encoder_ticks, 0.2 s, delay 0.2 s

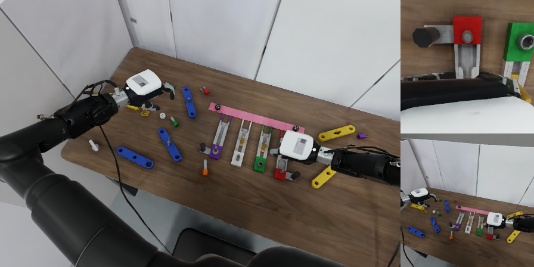R joints -76 -36 130 13 -25 -4 -38, 431 -94 17, 0 1 -100, -2 100 1, 36, tips -47 130 170, -44 181 167, -39 122 101, -55 121 97, -76 122 92. L joints -34 77 -61 9 10 -16 16, 447 353 134, 13 -34 -93, 73 -60 32, 46, tips 31 124 178, 29 187 176, 27 120 107, 46 120 106, 67 124 106. Camera 56 99 807, 42 13 -90, 31 -95 0
1179,1640,3524,2198,1762,2007,1616,36,-47,130,170,-44,181,167,-39,122,101,-55,121,97,-76,122,92,1660,2925,1352,2149,2164,1864,2234,46,31,124,178,29,187,176,27,120,107,46,120,106,67,124,106

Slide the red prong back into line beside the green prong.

1177,1635,3518,2199,1765,2008,1622,20,-47,130,170,-44,181,167,-39,122,101,-55,121,97,-76,122,92,1660,2927,1352,2151,2165,1863,2233,45,31,123,178,29,187,176,27,120,107,46,120,106,67,124,106
